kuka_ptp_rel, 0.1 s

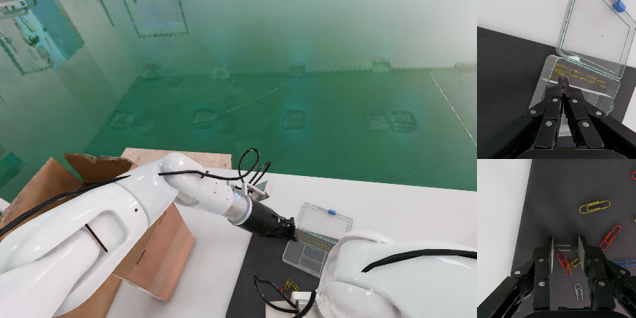R joints 93 -83 -98 81 -111 -77 65, 315 -56 18, 0 0 -100, 98 20 0, 29. L joints -84 76 62 -27 85 57 -96, 511 15 36, 19 -54 -82, 18 -80 57, 0. Camera 225 20 713, 60 25 -76, 26 -96 -12

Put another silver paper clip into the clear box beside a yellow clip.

R: PTP_REL {A1 0.78, A2 0.13, A3 0.38, A4 0.74, A5 0.70, A6 -0.70, A7 0.32}
R: GRIP(0.0)
